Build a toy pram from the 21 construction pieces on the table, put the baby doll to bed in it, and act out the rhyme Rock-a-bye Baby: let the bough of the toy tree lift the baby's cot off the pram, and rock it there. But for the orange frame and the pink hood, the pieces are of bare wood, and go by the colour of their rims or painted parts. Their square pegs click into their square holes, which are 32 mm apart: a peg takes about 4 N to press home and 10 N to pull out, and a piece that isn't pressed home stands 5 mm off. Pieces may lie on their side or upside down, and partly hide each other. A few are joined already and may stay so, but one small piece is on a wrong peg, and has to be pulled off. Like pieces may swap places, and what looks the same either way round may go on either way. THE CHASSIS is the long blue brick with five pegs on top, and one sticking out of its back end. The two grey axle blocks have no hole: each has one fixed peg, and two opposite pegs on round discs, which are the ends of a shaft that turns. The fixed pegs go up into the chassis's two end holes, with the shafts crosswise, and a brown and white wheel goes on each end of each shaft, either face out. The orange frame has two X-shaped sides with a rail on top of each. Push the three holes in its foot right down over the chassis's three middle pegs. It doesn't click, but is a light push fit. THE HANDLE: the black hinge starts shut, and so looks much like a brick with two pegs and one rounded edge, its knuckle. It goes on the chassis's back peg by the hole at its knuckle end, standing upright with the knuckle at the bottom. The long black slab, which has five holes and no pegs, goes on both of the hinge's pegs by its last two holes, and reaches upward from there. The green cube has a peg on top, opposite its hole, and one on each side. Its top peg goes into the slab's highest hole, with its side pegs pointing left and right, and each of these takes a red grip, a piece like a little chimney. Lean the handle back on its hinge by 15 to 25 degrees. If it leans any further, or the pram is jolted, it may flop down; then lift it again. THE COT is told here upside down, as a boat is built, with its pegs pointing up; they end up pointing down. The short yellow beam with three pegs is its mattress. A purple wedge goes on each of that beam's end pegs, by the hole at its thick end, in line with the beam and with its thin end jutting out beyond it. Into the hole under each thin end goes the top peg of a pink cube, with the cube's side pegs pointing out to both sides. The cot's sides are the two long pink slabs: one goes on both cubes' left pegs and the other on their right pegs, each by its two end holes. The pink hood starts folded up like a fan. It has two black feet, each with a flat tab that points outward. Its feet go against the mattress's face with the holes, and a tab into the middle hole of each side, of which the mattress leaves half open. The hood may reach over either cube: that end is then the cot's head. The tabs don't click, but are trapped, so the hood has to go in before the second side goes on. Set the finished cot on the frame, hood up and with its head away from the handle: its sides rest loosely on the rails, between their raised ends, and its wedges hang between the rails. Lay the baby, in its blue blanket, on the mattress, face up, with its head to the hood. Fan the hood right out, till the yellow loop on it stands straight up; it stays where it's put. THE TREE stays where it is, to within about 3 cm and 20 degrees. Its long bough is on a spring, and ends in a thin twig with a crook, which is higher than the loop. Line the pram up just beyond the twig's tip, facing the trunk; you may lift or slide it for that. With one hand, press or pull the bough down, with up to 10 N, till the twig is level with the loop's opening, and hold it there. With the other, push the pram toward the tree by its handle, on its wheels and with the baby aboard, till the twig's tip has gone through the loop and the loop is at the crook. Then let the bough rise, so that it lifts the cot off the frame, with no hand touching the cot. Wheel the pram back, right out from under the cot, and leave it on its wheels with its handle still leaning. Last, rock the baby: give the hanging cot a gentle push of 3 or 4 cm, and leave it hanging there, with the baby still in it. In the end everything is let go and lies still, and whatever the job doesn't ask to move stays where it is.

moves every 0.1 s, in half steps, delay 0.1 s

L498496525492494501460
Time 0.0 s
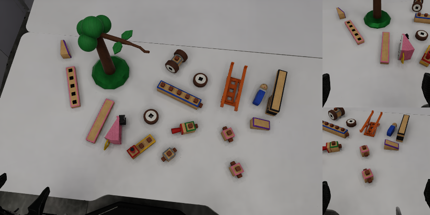C570 R567657239500553585600499500100 L424656262522555581596502472100

L494492550484486501460
L491492580478480502470
L490490599478476502489
L486502618476474502500
L484512630474472502500
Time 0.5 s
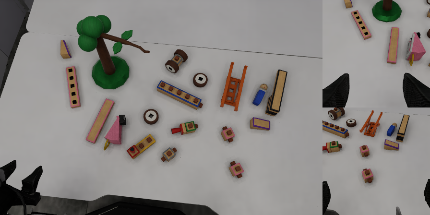C570 R567657239500553585600499500100 L422657274513567574598501482057

L486526642474474500500
L483534649476474502500
L482540653480480501500
L484544652482482499500
L484542654488486500500
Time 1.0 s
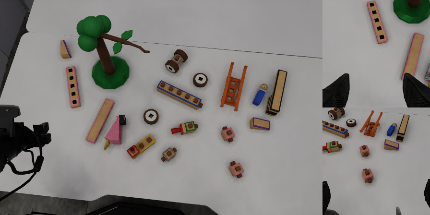C570 R567657239500553585600499500100 L419664301501581559600500498057

L487540656490488500500
L489542658494490499500
L489538658496492499500
L490544655500492500500
L492548653500494500500
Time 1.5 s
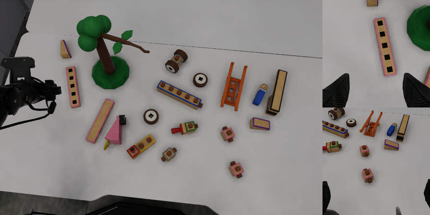C570 R567657239500553585600499500100 L417674333497586551600501505057

L493556649
L491564645
L491572635502496500500
L492576625
L493576606
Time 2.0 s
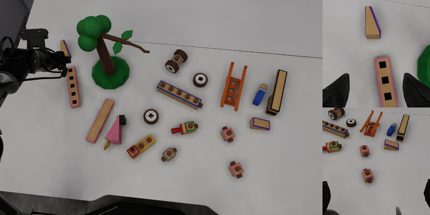C570 R567657239500553585600499500100 L416688362495587550600501508057

L493574594
L493566570
L494558554
L497536533
L499516520
